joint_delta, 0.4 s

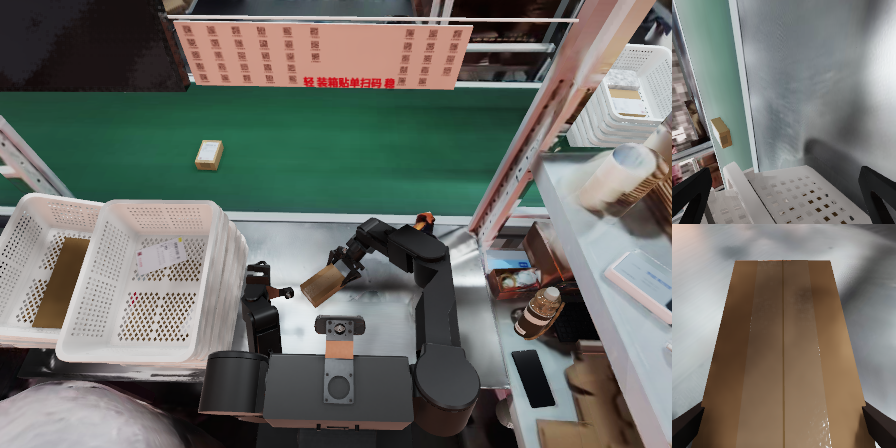R joints -71 8 101 -46 5 68 -56, 430 15 27, -54 63 -56, 76 65 0, 75. L joints 5 3 3 133 -127 -81 35, 381 241 104, 82 3 -58, -58 2 -82, 99. Camera -149 6 1176, 57 1 -82, 2 -100 1

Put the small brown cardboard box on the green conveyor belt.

R458505511497514520449459 L500500500500500500500499
